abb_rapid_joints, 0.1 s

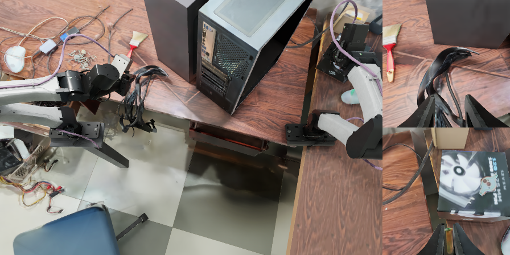R joints -3 53 41 -35 21 18, 270 -547 189, 62 -39 -68, -50 -86 3, 7. L joints -71 57 36 -24 -28 -25, 171 232 172, 65 -43 -63, -55 -84 0, 26. Camera -287 -6 979, 30 1 -95, 1 -100 -1
T_ROB_R: MoveAbsJ [-2.8,53.3,41.1,-34.5,20.8,18.4], vmax, fine, tool0;
T_ROB_R: g_MoveTo 7.3;
T_ROB_L: MoveAbsJ [-70.6,57.4,36.3,-24.0,-28.3,-25.4], vmax, fine, tool0;
T_ROB_L: g_MoveTo 26.1;

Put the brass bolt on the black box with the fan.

T_ROB_R: MoveAbsJ [-16.7,66.9,44.7,-18.5,9.2,8.6], vmax, fine, tool0;
T_ROB_R: g_MoveTo 2.8;
T_ROB_L: g_MoveTo 26.3;
